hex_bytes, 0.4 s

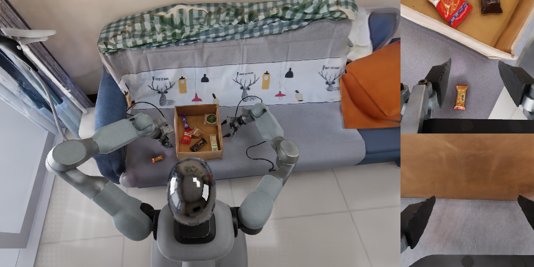R 126 1266 673, -70 71 -7, -10 0 100, 92. L -195 1140 529, 29 95 11, 47 -4 -88, 56. Camera 1313, -1 89 46, 100 1 0

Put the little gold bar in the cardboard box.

80080080080080080000233C6FD87F83876E94364A
